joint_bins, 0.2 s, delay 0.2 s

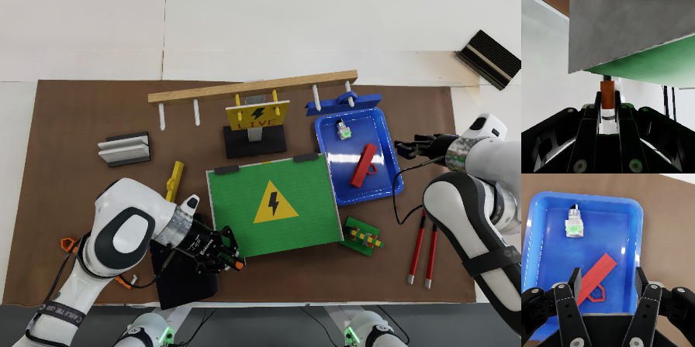R joints -8 0 5 -122 14 146 -30, 646 -420 208, 42 12 -90, 28 -96 0, 59. L joints 6 -8 -27 -132 -61 91 -49, 315 63 225, -52 -73 -45, 81 -58 1, 18. Camera 454 18 866, 15 -2 -99, 0 -100 2

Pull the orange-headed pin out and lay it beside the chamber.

128 128 128 128 128 128 128 172 125 106 125 129 138 131 111 1
